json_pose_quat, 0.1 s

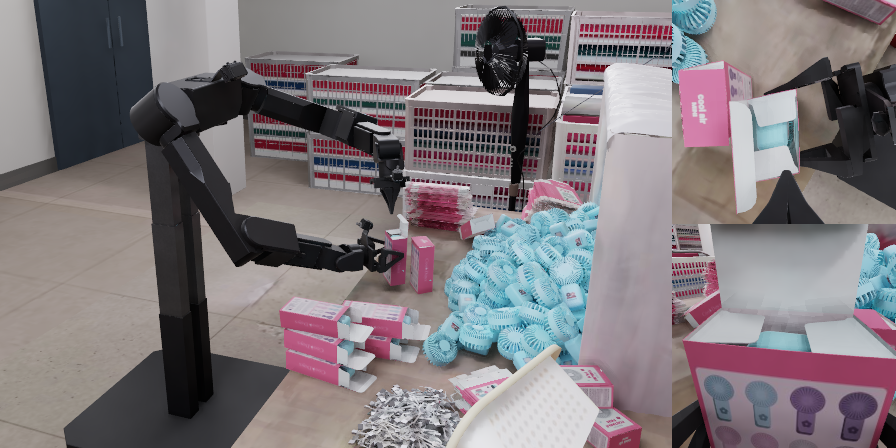R 505 131 109, 75 67 -1, 67 -75 -1, 78. L 492 145 225, 17 -30 -94, -87 -49 -1, 0. Camera 978 -1671 866, -32 88 -34, 94 34 0
{"right": {"position": [0.505, 0.131, 0.109], "rotation": [0.252, -0.665, -0.252, -0.656], "gripper": 0.078}, "left": {"position": [0.492, 0.145, 0.225], "rotation": [0.086, 0.849, -0.498, 0.152], "gripper": 0.000}}

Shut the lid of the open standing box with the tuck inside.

{"right": {"position": [0.505, 0.133, 0.110], "rotation": [0.249, -0.663, -0.250, -0.660], "gripper": 0.075}, "left": {"position": [0.527, 0.166, 0.223], "rotation": [0.095, 0.856, -0.480, 0.168]}}
